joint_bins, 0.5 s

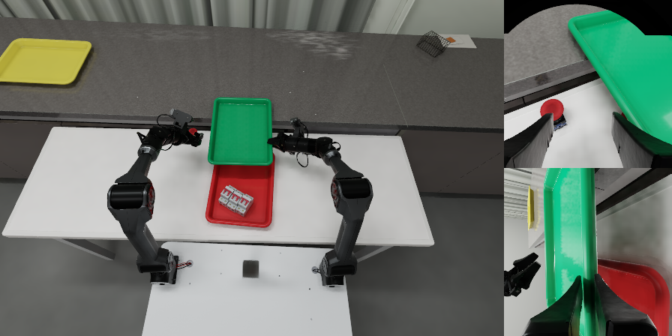R joints 5 119 -79 83 51 -33, 470 -84 119, 38 81 -44, 0 -48 -88, 11. L joints 2 106 -75 -54 30 65, 488 228 146, 67 -34 -66, -44 -90 2, 62. Camera -140 9 1001, 48 -1 -87, 1 -100 2

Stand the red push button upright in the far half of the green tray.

128 128 128 128 128 128 0 131 133 128 121 124 137 159
